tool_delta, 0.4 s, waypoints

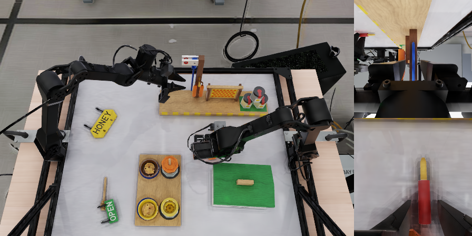R 157 979 367, -1 87 49, 100 0 2, 25. L 29 887 561, 91 42 -1, 1 0 100, 29. Camera 1000, 1 90 43, 100 -1 0

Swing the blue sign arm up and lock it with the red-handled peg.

R500500500500500499479 L500500500500500500499
